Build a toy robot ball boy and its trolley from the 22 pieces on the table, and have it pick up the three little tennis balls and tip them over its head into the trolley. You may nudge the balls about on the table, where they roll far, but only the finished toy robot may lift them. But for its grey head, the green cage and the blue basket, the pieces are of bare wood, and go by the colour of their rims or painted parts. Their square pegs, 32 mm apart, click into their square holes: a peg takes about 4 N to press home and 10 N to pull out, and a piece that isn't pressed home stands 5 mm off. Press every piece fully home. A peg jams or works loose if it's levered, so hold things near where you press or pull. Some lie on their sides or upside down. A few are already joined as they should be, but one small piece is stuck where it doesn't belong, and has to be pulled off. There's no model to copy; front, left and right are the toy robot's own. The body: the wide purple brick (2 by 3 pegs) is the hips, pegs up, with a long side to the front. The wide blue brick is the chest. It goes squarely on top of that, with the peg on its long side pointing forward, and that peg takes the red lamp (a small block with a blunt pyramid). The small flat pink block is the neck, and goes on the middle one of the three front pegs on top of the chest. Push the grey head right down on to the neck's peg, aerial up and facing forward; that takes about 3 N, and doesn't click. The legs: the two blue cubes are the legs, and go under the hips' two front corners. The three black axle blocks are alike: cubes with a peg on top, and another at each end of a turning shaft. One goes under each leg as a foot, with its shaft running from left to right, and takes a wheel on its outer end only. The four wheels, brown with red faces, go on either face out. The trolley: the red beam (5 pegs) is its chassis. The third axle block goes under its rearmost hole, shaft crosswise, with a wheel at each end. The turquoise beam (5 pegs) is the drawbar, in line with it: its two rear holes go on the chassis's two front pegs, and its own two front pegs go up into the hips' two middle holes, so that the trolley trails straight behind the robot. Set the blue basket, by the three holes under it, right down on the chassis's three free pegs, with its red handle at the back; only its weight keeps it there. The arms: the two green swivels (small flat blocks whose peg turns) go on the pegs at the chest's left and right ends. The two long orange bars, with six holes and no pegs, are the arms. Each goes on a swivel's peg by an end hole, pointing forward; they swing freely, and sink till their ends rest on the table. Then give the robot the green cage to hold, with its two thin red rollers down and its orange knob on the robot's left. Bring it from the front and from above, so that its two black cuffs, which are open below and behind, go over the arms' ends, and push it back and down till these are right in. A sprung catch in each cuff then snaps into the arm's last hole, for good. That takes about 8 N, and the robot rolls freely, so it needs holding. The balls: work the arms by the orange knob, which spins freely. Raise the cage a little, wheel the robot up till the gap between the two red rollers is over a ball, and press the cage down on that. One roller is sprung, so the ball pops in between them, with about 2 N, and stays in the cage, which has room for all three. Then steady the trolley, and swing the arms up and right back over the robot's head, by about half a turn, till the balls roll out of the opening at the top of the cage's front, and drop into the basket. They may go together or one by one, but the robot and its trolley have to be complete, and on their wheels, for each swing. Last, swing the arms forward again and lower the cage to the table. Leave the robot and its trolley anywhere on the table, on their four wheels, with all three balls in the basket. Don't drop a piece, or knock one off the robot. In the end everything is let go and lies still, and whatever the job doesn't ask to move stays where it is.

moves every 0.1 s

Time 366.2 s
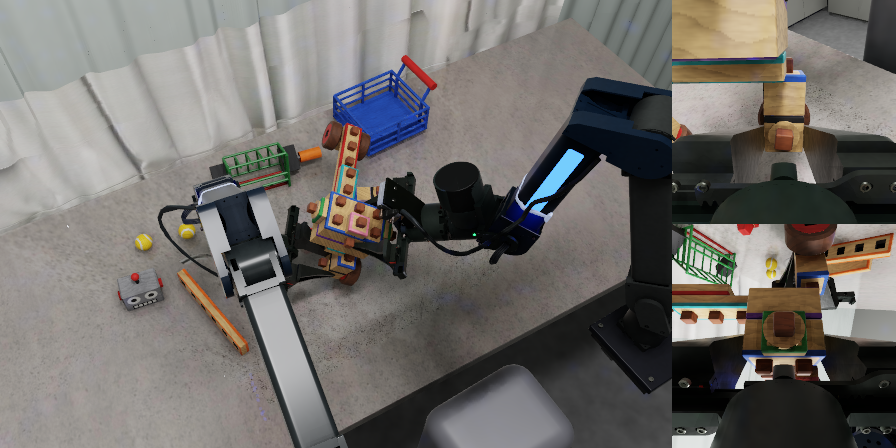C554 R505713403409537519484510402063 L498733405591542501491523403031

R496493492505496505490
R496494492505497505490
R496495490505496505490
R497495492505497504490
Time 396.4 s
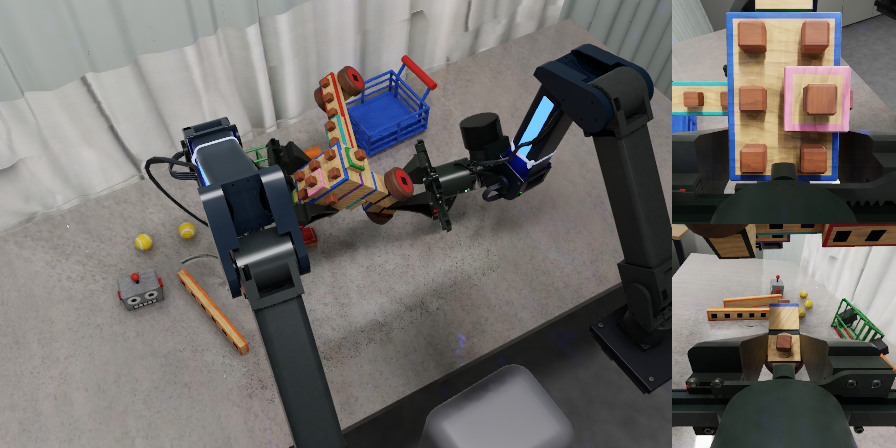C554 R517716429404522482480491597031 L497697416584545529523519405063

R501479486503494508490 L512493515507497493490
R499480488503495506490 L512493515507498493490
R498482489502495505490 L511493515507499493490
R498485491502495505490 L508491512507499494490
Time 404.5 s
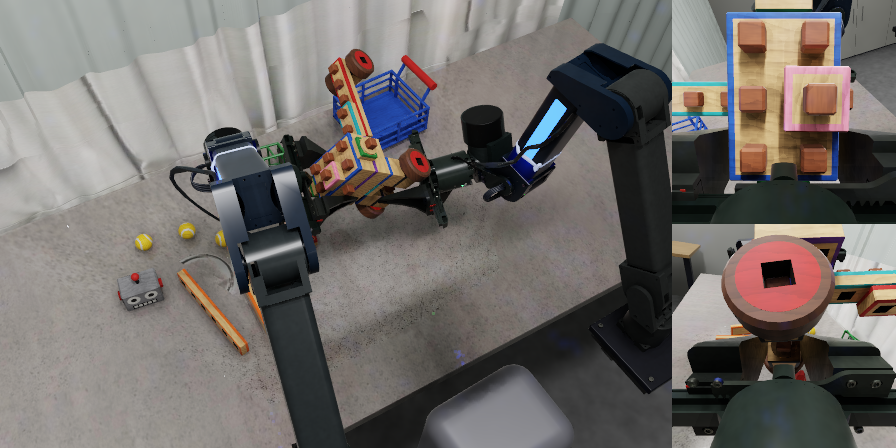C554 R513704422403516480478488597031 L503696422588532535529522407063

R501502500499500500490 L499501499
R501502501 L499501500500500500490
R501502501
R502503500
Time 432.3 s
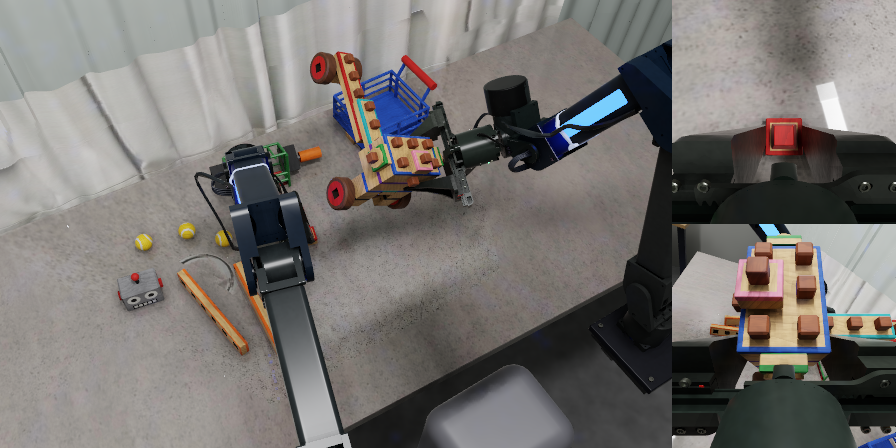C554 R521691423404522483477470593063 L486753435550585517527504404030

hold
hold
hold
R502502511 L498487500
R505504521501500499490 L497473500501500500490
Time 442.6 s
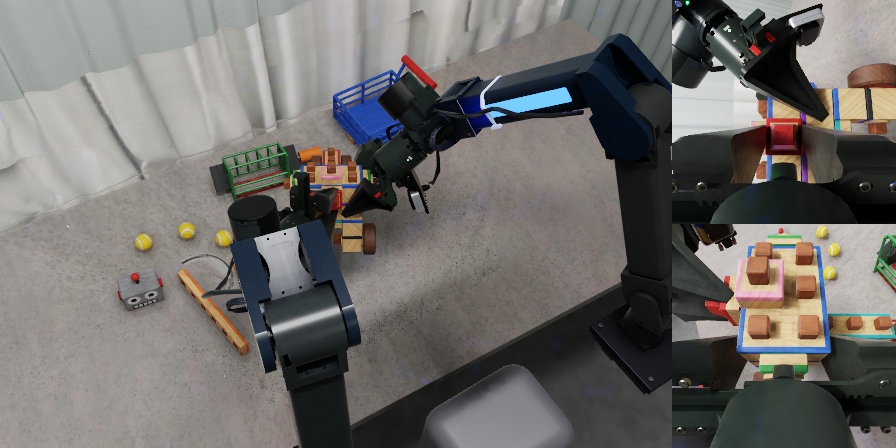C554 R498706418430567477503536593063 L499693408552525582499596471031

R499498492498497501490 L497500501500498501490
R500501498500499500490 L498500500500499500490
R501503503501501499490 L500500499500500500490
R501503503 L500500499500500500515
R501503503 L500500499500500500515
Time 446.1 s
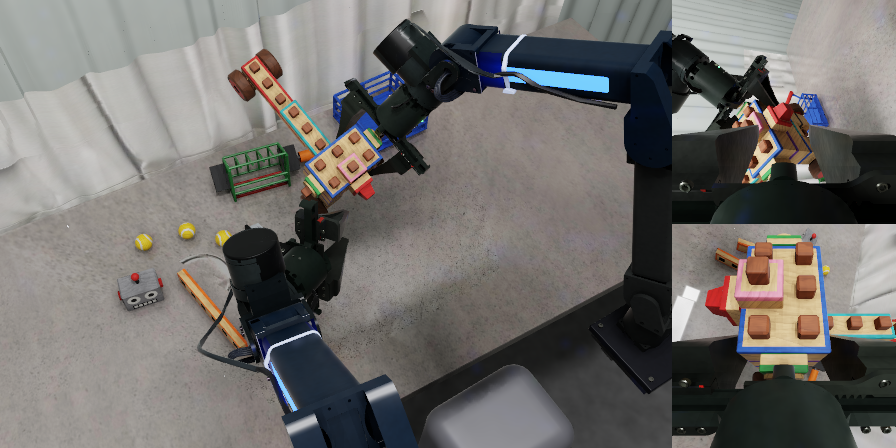C554 R500686421440579495438457566063 L503677385552525582499596471045

R501501507519486498490
R501501507519485498490
R502502508518485499490
R502502508518485498490
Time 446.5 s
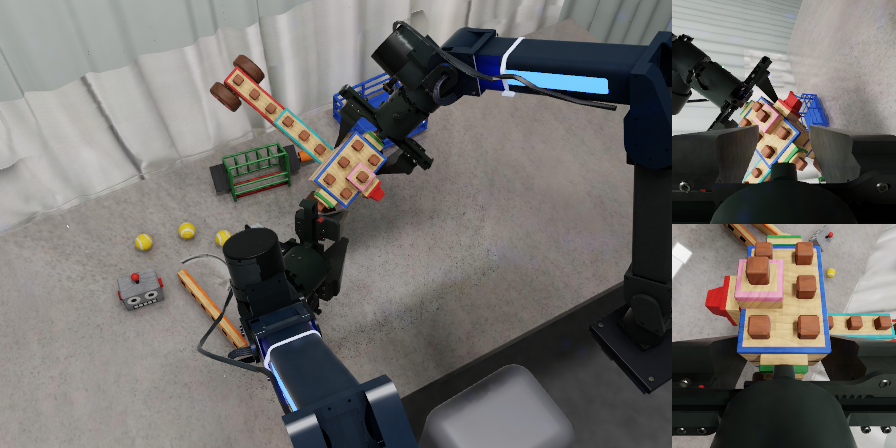C554 R501688421442582500426448543063 L503677385552525582499596471045

R502501508518485498490
R501501508518485497490
R501501508518485497490
R502501508518485497490
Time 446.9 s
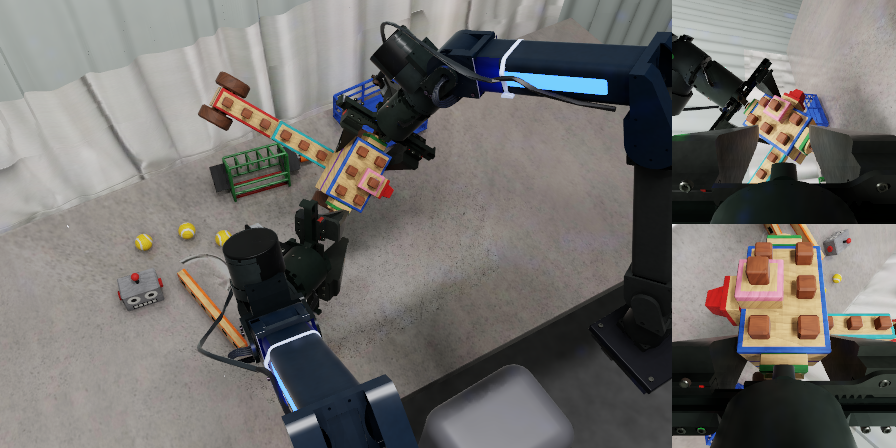C554 R502690422445583504418445516063 L503677385552525582499596471045

R502501508518486497490
R502501508518486496490
R501500509517485496490
R501499509517485497490
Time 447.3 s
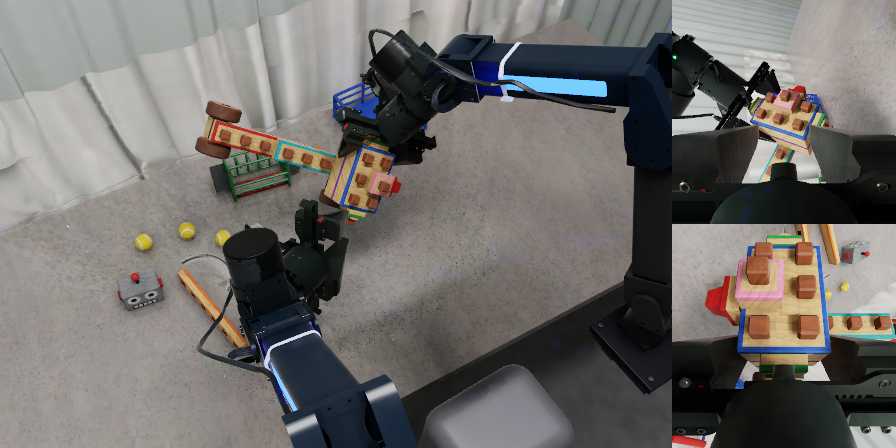C554 R504692422448585509415449489063 L503677385552525582499596471045

R502500509517485496490
R502500509517485495490
R502500508517485495490
R502500508516485495490
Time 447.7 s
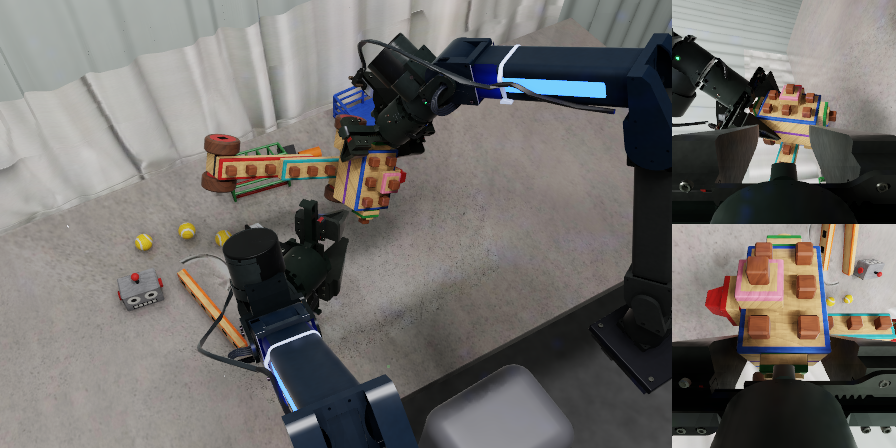C554 R506694424451586514417459463063 L503677385552525582499596471045

R503500509516486495490
R501498507511492497490
R500497505506497499490
R499496504503500501490
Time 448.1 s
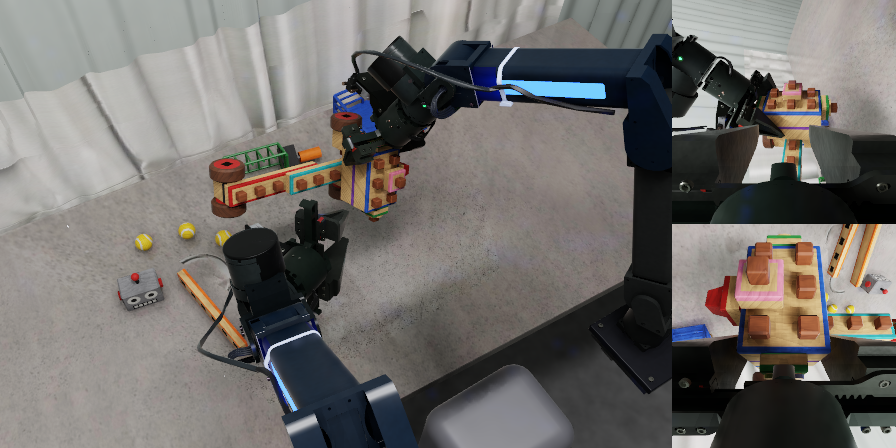C554 R507695425453586517420467449063 L503677385552525582499596471045

R499496504503501501490
R499496504502502501490
R499496504502502501490
R499497503
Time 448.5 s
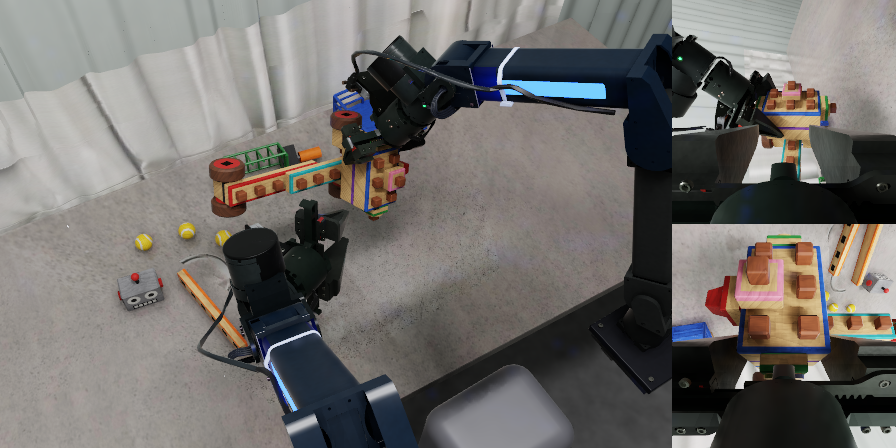C554 R507695425453586518420467449063 L503677385552525582499596471045

R499497502
R500498501
hold
hold
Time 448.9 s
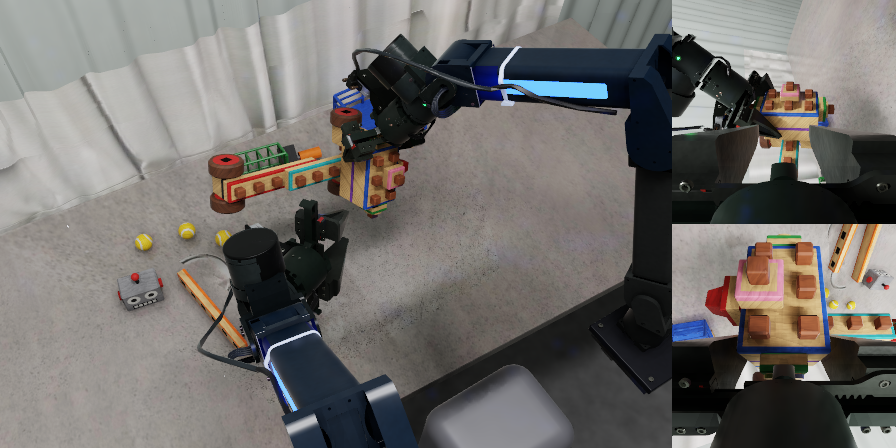C554 R506694425452586519420467450063 L503677385552525582499596471045

hold
R501501502505494498490
R502503504510488495490
R503503504513484493490
R504503504514484492490
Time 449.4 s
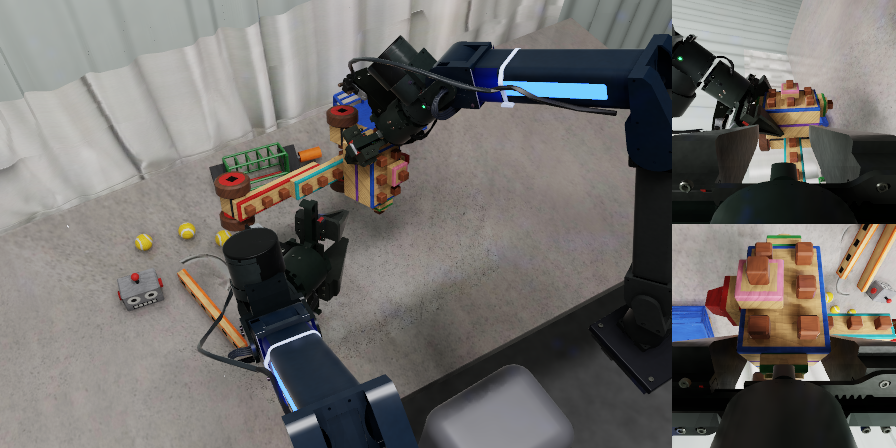C554 R508695427454586523426477436063 L503677385552525582499596471045

R504503504514483491490
R504503505514483491490
R504503505513483491490
R504503504513484491490
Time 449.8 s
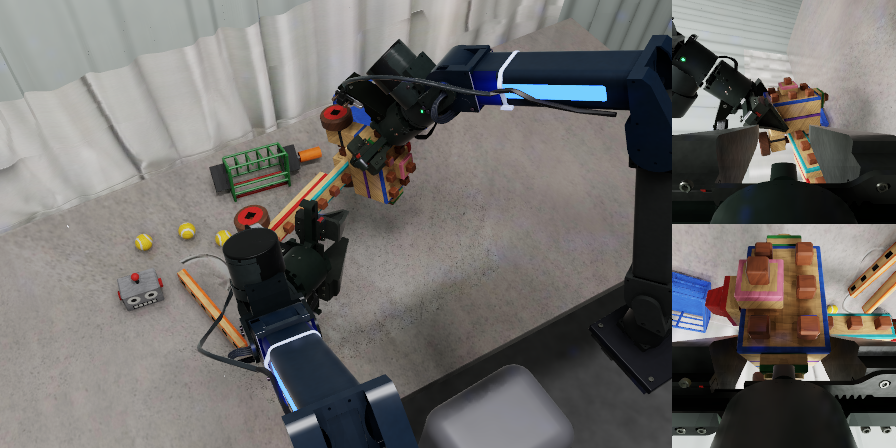C554 R510697428457586528440496420063 L503677385552525582499596471045

R505503504513484490490
R505503504513483490490
R505503505513483489490
R505503505513484489490
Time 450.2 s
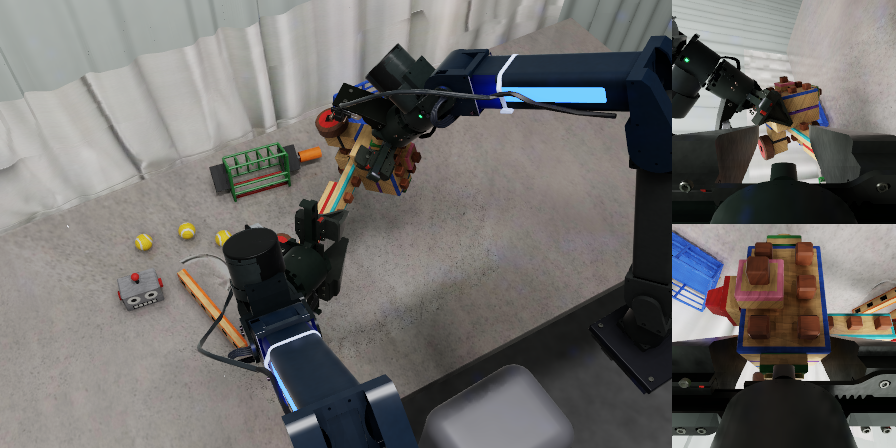C554 R512698430461586533458515410063 L503677385552525582499596471045

R505503504512484489490
R506503505512484489490
R506503505512484488490
R506502505512484488490
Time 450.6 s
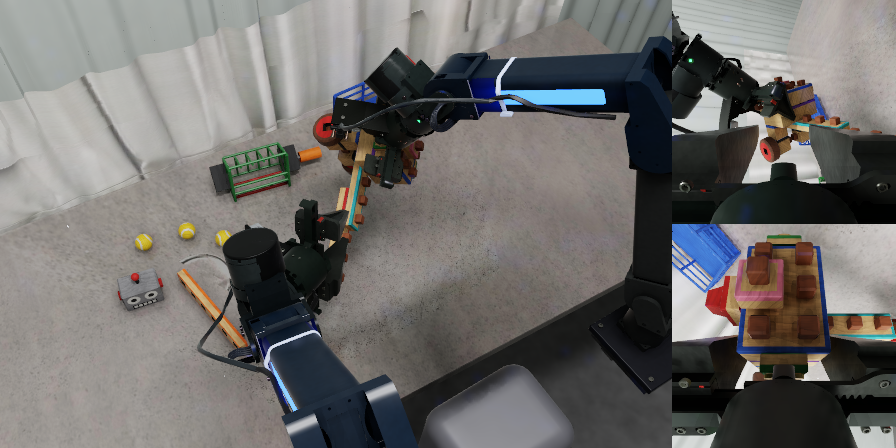C554 R514698432464585538479532408063 L503677385552525582499596471045

R506502504512484487490
R506502504512484487490
R507502505512484487490
R507502505512484486490
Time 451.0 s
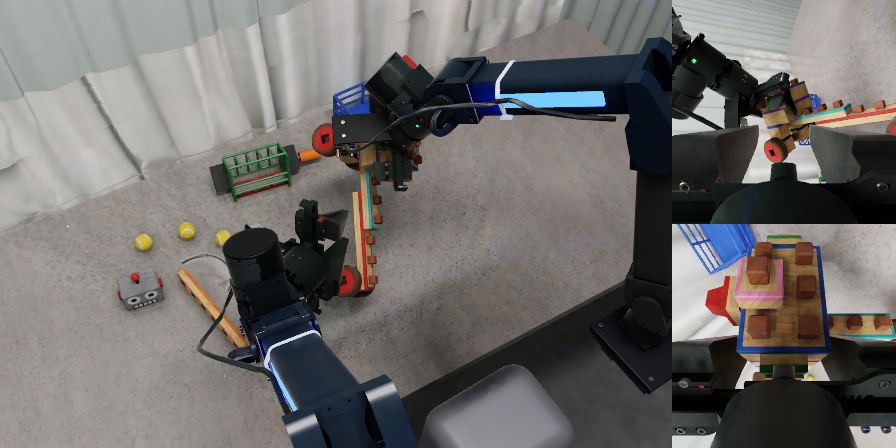C554 R515699434467584542504546411063 L503677385552525582499596471045

R508502506512484486490
R508502505511484486490
R508502505511485485490
R508501505511485485490
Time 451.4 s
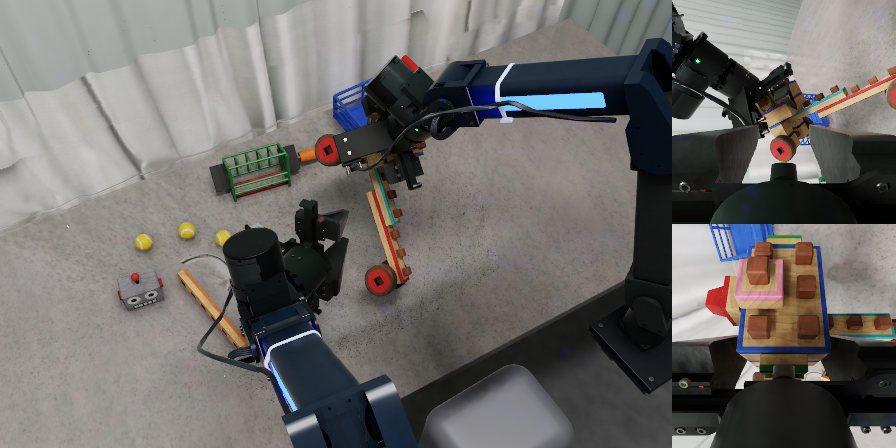C554 R517699436470583546528554421063 L503677385552525582499596471045

R509502505511485484490
R509502505511485484490
R510502506511486483490
R510501506511486483490
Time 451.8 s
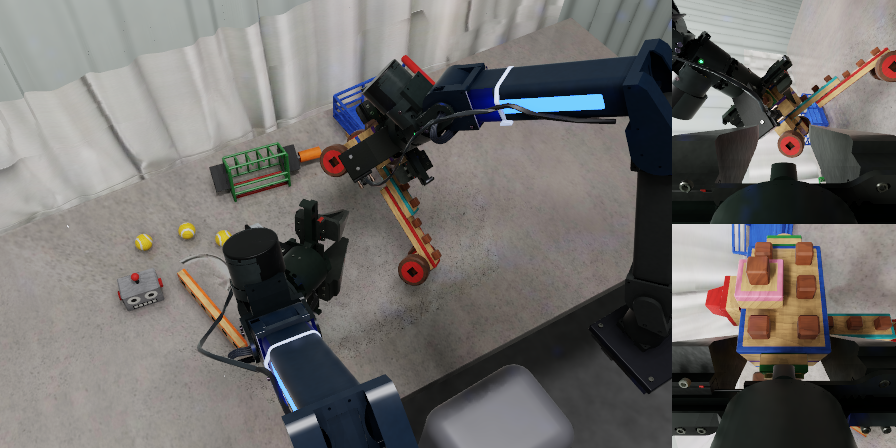C554 R518698438473582551551557435063 L503677385552525582499596471045

R510502506511486483490
R510503506511486482490
R510507507511486482490
R509511508511486481490
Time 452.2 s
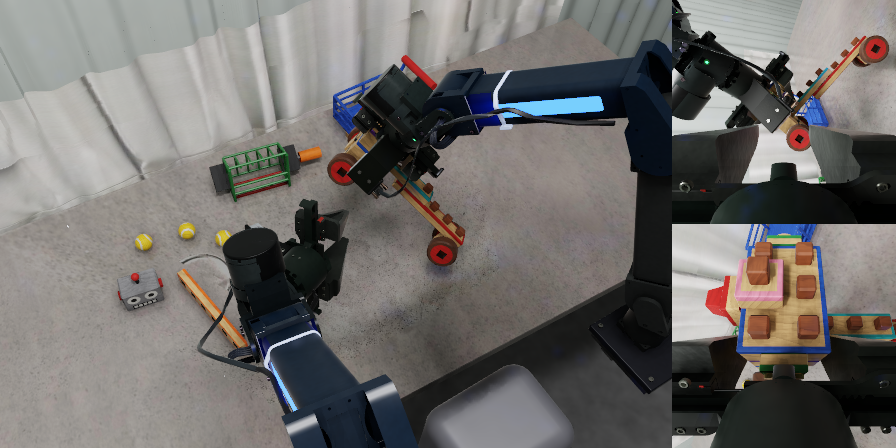C554 R519699440476580555570554453063 L503677385552525582499596471045

R509519508511486481490
R509525508511486480490
R509528508510487480490
R510528508510487480490
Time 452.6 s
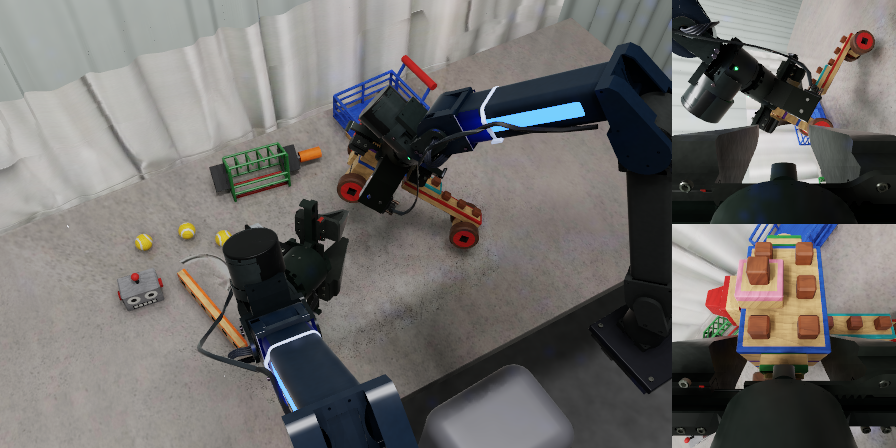C554 R520707442479578559586544473063 L503677385552525582499596471045

R511528507511487479490
R512527507511487479490
R514527507511488479490
R515526507511488479490
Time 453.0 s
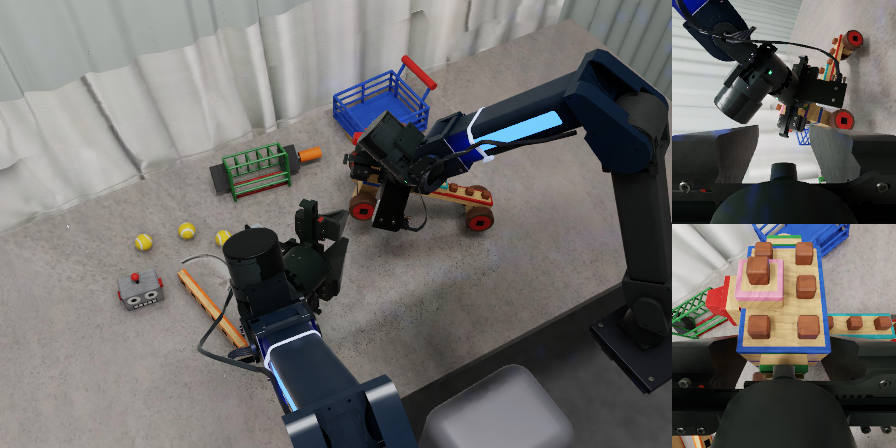C554 R521716443482576563596529494063 L503677385552525582499596471045

R516525506510489478490
R517525505510490479490
R516523505509492482490
R515521505507495485490
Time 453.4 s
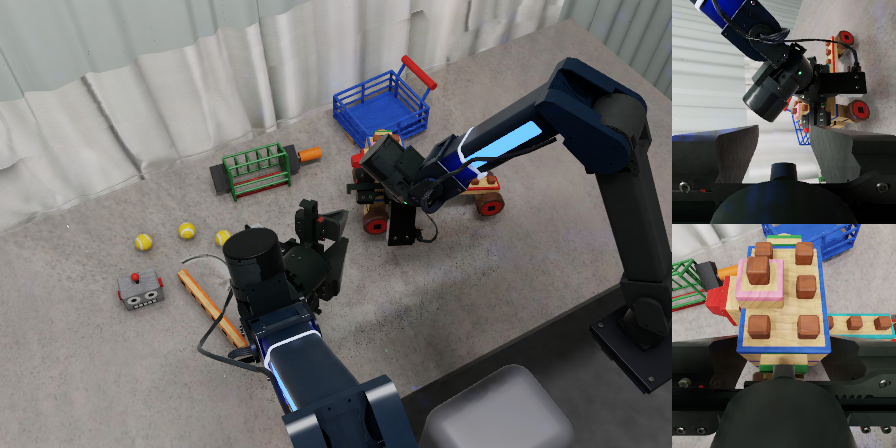C554 R522725443484574566599513509063 L503677385552525582499596471045

R514515505506498488490
R513512504505500491490
R514511504505502492490
R514511504504502492490
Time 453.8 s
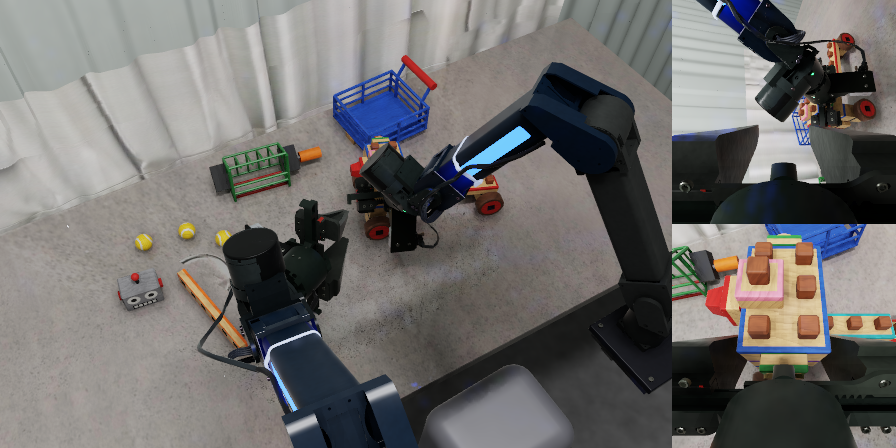C554 R522729444484573567599510512063 L503677385552525582499596471045

R514510504504502492490
R513510504503502492490
R512511503503502493490
R511512502502502494490
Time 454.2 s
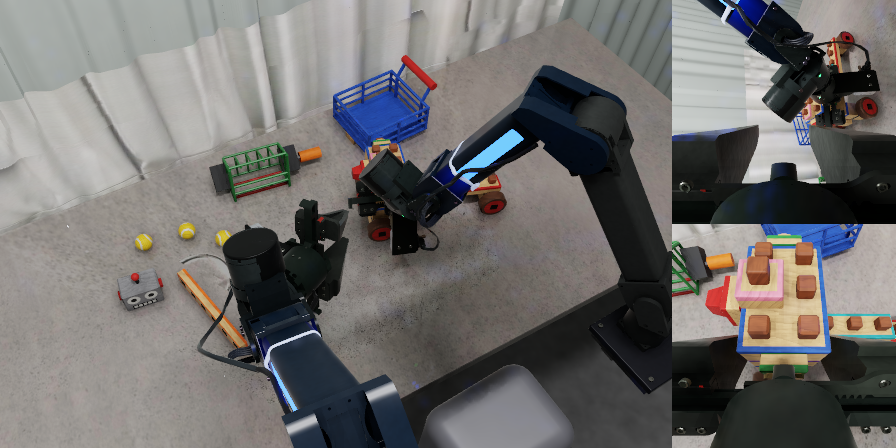C554 R523731445487572569599507512063 L503677385552525582499596471045

R510510501501501495490
R509508500501501496490
R508507500500501496490
R508507499500501496490
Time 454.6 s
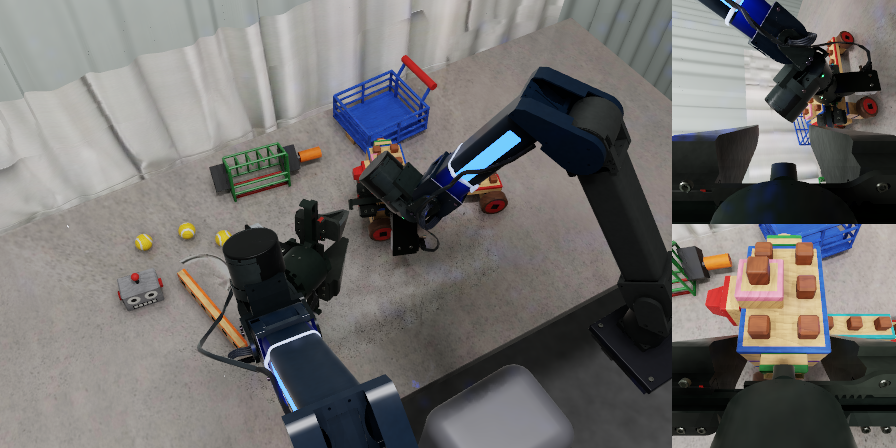C554 R523732445487571569599506512063 L503677385552525582499596471045

R508507499500501496490
R508507499500501496490
R507505499500501497490
R506503499
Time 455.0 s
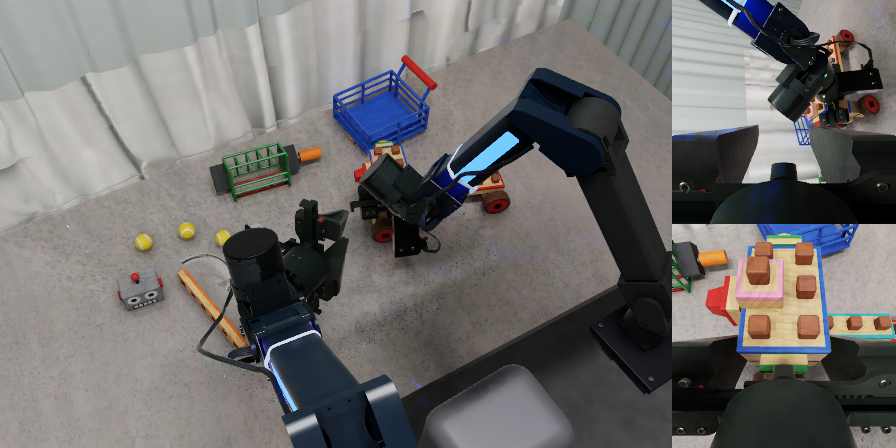C554 R524733445489571570599504512063 L503677385552525582499596471045

R504502500
R504502500
R503502500
R502501500
R502501500
R502501500
R502501499
R502501500
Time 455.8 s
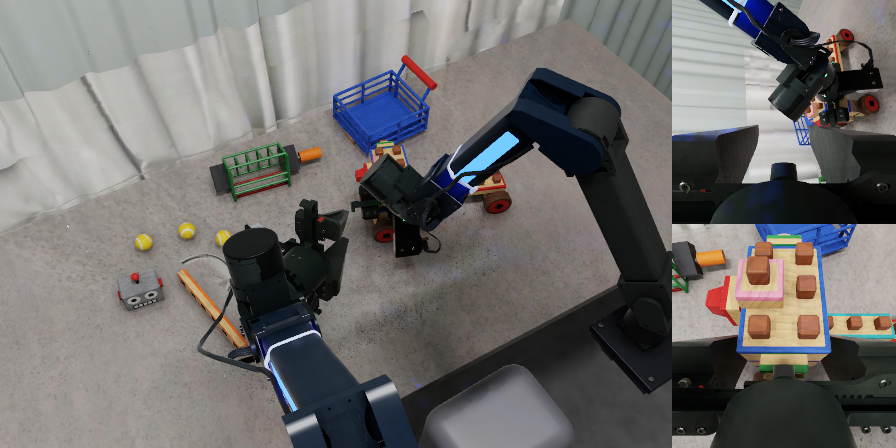C554 R525733445490571570599503511063 L503677385552525582499596471045

hold
hold
hold
R501501499500500499516
R501501499500500499516
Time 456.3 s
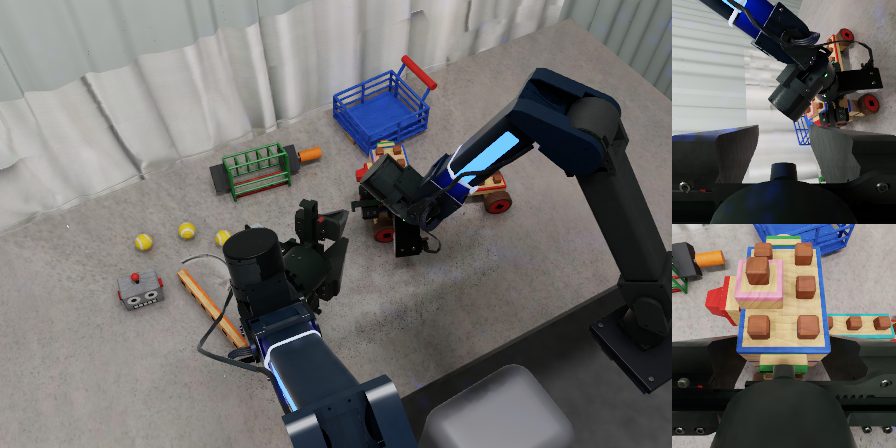C554 R525733445491570570599503510070 L503677385552525582499596471045

R500501499499499499513
R498502497
R498502497
R498501498
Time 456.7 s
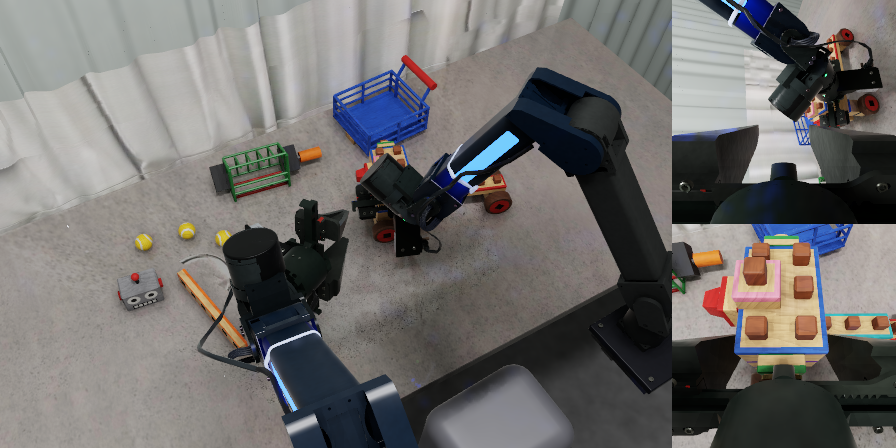C554 R525733445491571570599503510078 L503677385552525582499596471045

hold
R500492491 L490508509501497506487
R501483483500500501500 L481516517503494513487
R500484485 L482513515504494513492
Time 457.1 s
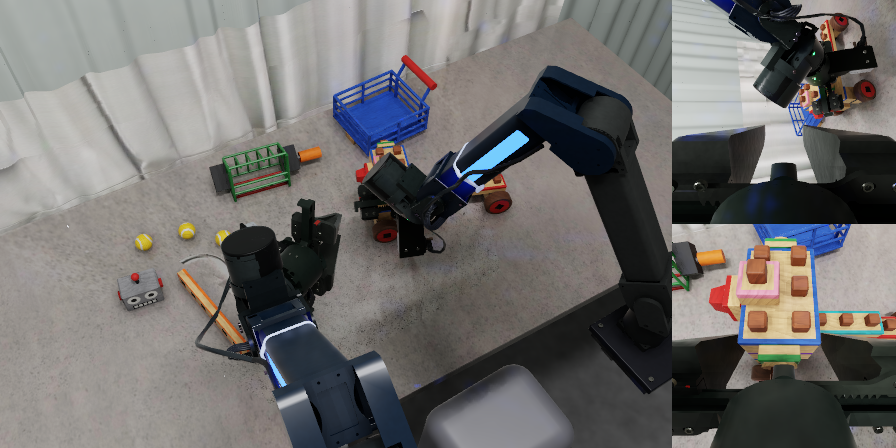C554 R526729442490571569599503512078 L499682388546529584492595471033

R501480484 L481513515504495514500
R502475480 L478517517504494516500
R503478486 L481515513503495513500
R501476490499501499500 L481514512503495514500
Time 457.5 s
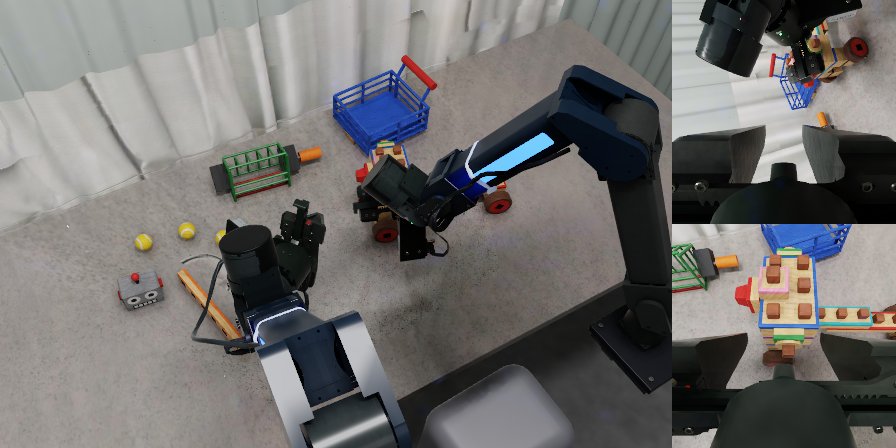C554 R525721435489572569599503512078 L493688393536533587479594473032

R500470493498501498500 L478518513503495516500
R498473495 L481515511502495514500
R498475500497501498500 L479516510501494515500
R497473505494500496500 L476520512501494518500
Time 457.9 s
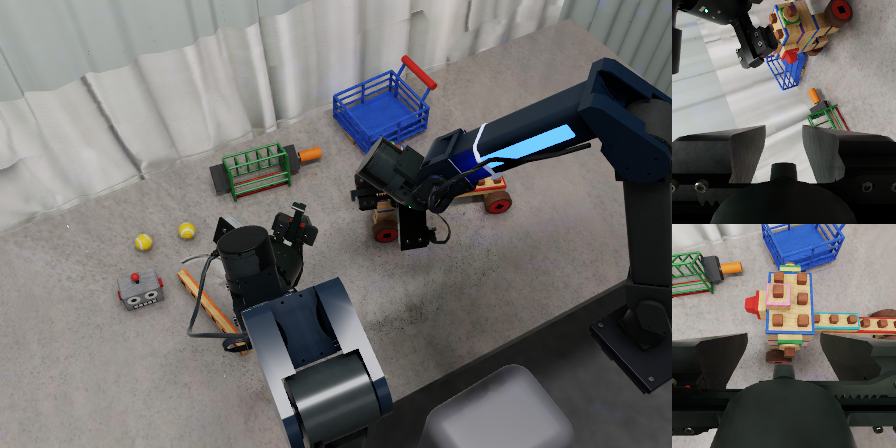C554 R524711435491574567599501512078 L486696397524538589465589471032

R497478505496500498500 L482516508501495514500
R497488508493500497500 L482515507501496515500
R494492512489499494500 L478520508500496517500
R493492517486499495500 L473528506498494520500
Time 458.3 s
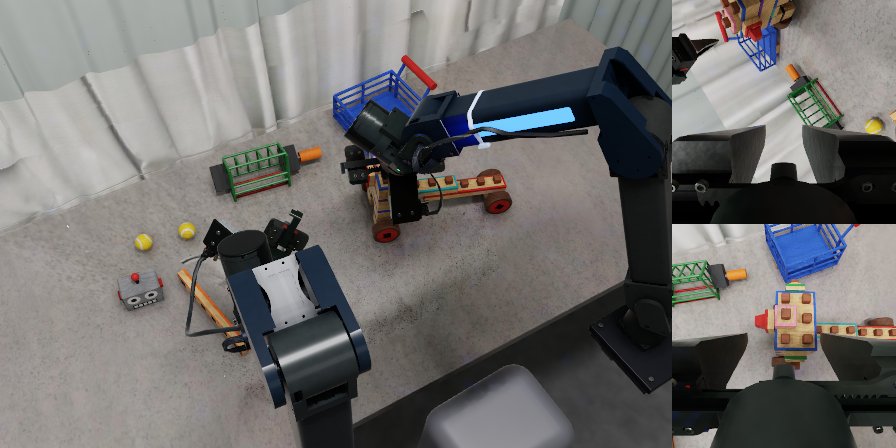C554 R520704440493580560599500511078 L479705400511543589450580467032

R496496516485499493500 L472526505498493521500
R500499514483499493500 L472525503498494522500
R502499513483499494500 L472525502497494522500
R505498511483499496500 L473526499496494521500
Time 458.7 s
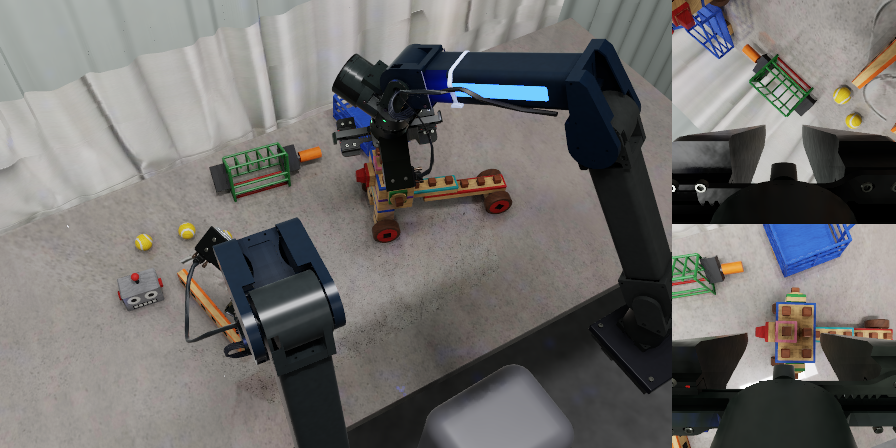C554 R519702448498590543599496512078 L470716401493548587434564460032

R507498509483499496500 L473526496495494521500
R509497506482500497500 L475526494494495521500
R512497504482500497500 L475525492493495521500
R514498502482500498500 L476524489493494520500
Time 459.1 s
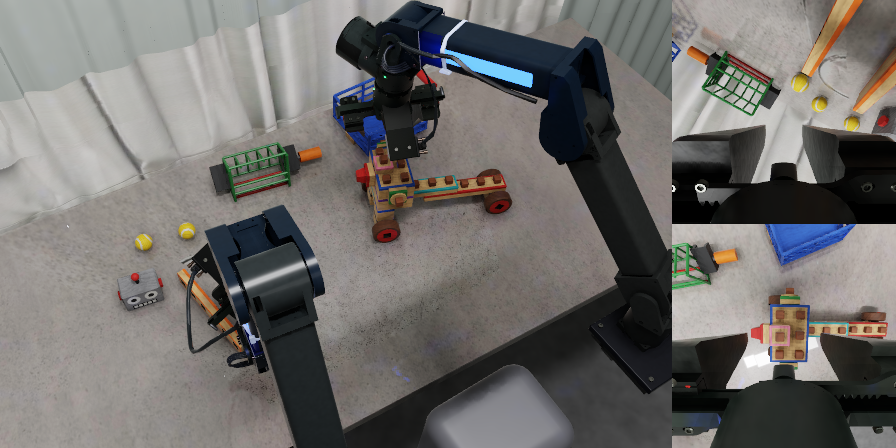C554 R521699453500597525599497511078 L461728400475551582424542450032

R515499501482501498500 L477524487492494520500
R511507502484501499500 L478524485491495519500
R508514502485501499500 L479523484491495519500
R503522503489500499500 L482520485492495516500
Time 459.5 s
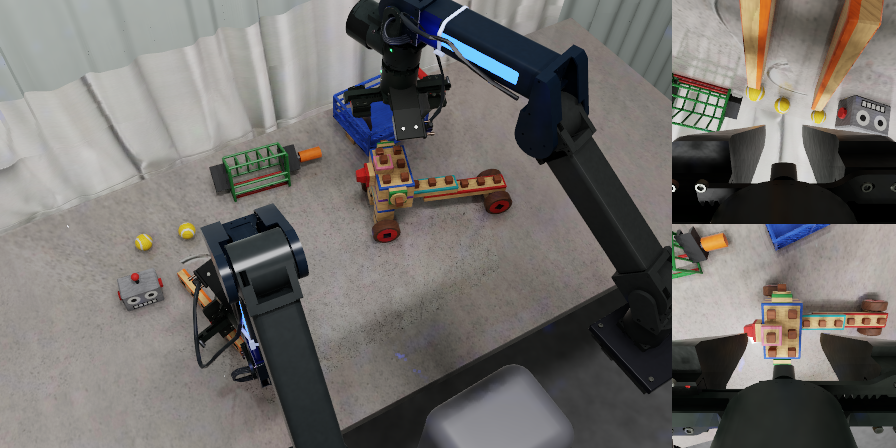C554 R524702456500600508600499510078 L454738395458553574420518442032

R500525502492500499500 L485516488493496513500
R498522502495500500500 L488512490494497510500
R498515500496500500500 L492508492496498506500
R498512501 L493507495497498504500
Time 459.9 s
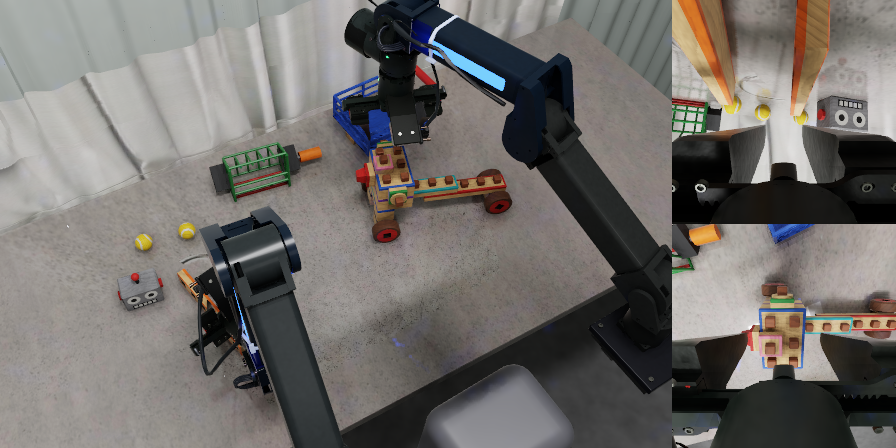C554 R523709458501600503600499509078 L450742393450552569421505439032

R499512500 L493507497498499503500
R500512500 L494508497497499502500
R500511500 L495507497498499502500
R499510500 L496507497498499502500
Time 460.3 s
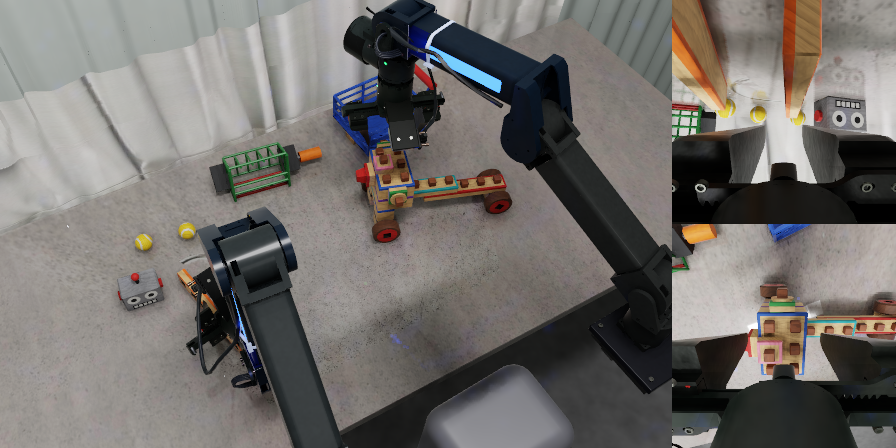C554 R523713458501600502600499509078 L448744393448551568421502439032

R499509501 L496507496498499501500
R499510500 L495506497498498501500
R500510499 L496506496
R500506499 L499505495
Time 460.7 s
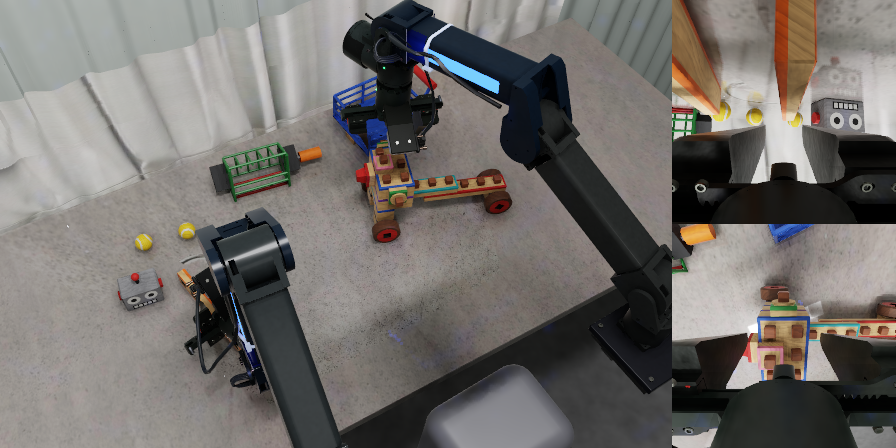C554 R523715459501600503600499509078 L447745394447551568421500438032

R500503499 L500505495
R500502498 L500504495
R501503498 L500504495
R501503498 L500504495
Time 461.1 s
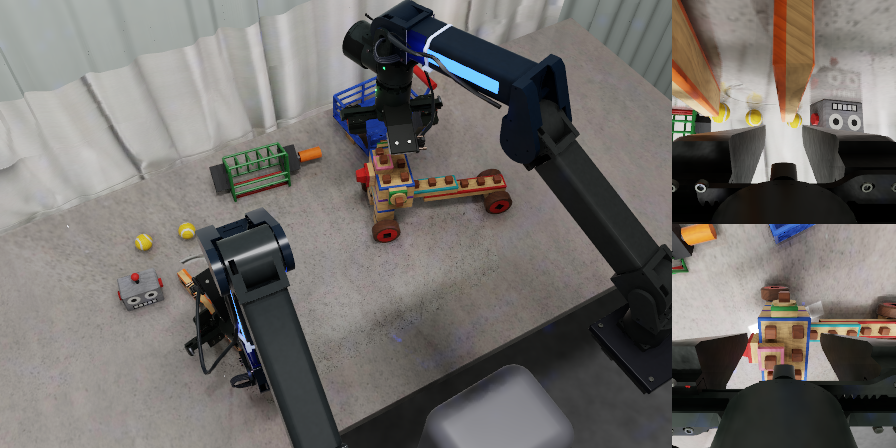C554 R523716459501600502600499510078 L447746393447551567422500438032

R501502499 L500503496
R501501499 L500502497
hold
hold
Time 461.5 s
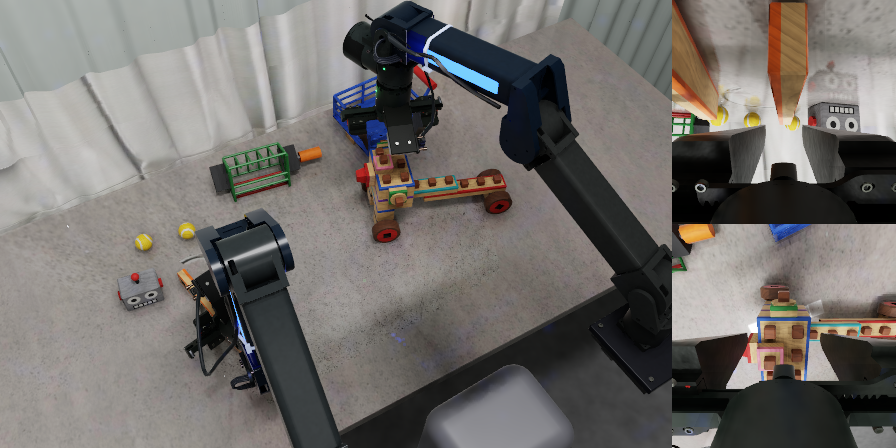C554 R523716458501600502600499510078 L447746393447552567422500438032

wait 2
R500506499 L496504504
R499511498499500500500 L493508509
R497513501 L491510512
R497512502 L492510511
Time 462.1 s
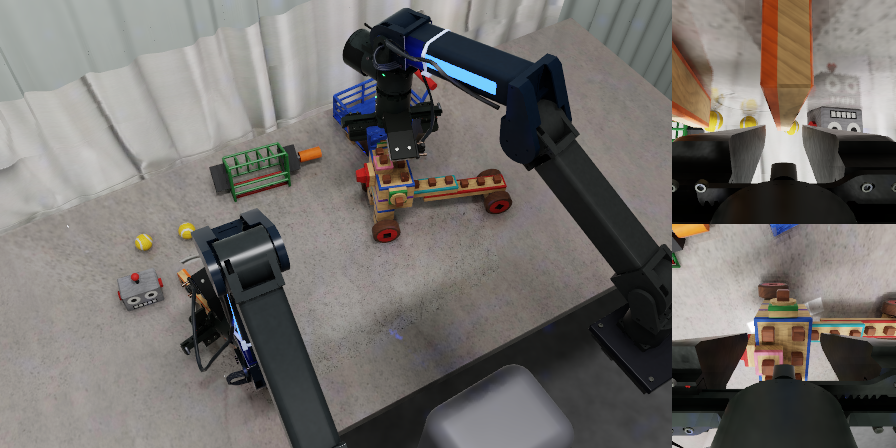C554 R523720458502600500600498510078 L443749396446552566423499437032

R498510501 L496506508
R498507502 L497505506
R498506503 L497505507
R499506502 L497505507
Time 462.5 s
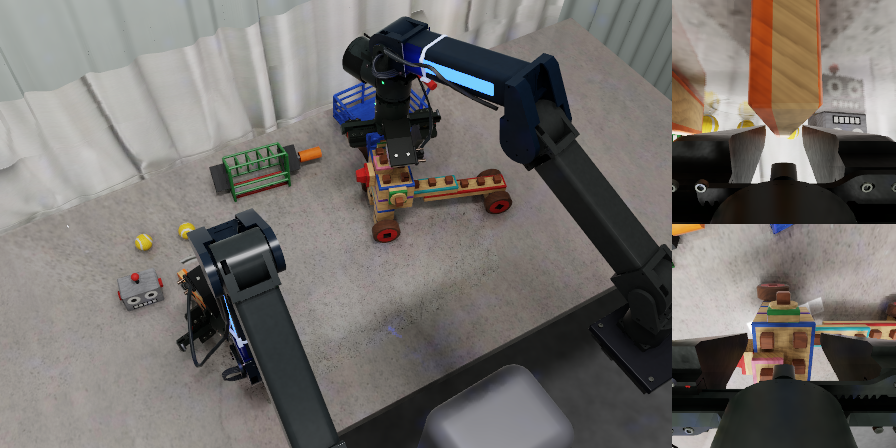C554 R523723458502600500600498510078 L441751398446552566423499437032

R499506502 L498504507
R499504502 L499503505
R499504501 L498503504
R499506501 L498504505
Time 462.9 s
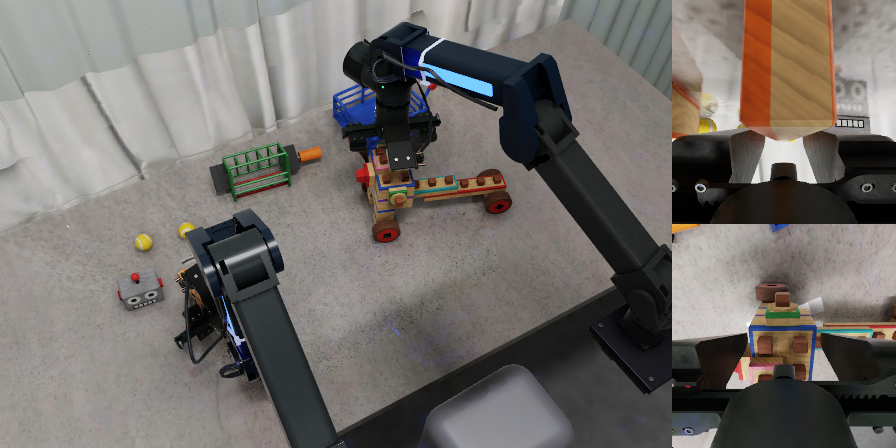C554 R523726458502600500600498510078 L440752400446552566423499437032

R498505502 L498503505
R498501502 L500502503
L501501502
R499499501501500501460 L502501502500502500468
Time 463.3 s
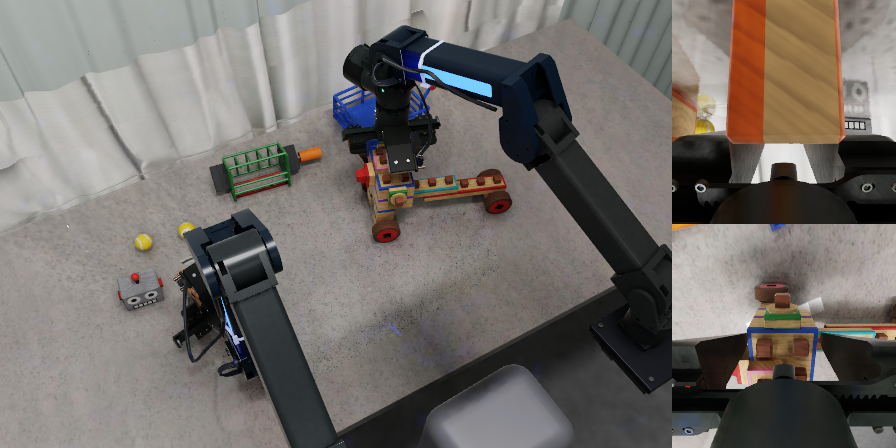C554 R523727458502600500600498510071 L439753400446552566422499437025

R498498502501500501460 L502501502499502500468
R498497502501500501460 L501500502500501499482
R499497502501500501460 L501500501500501499485
R499498502501500501460 L501500501500501499485
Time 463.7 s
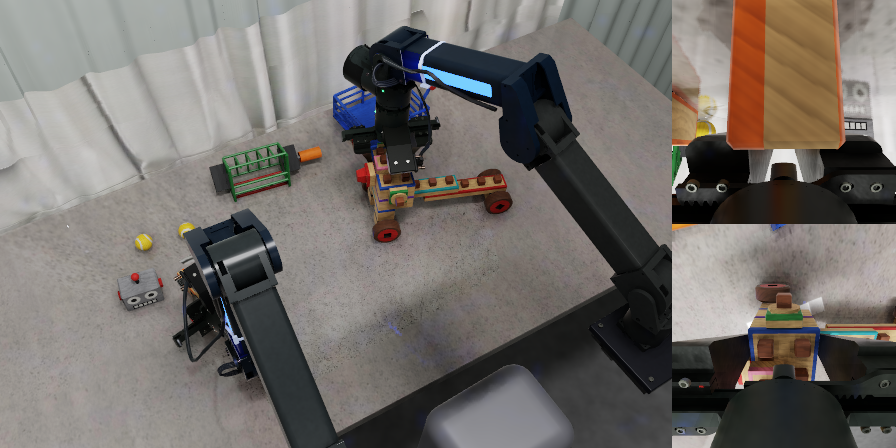C554 R523727458502600500600498510063 L439753400446553566422499437015

R499498502 L501500501500500500485
R499498502
R499498501
R499498501
R499498501
R499498501
R499498501
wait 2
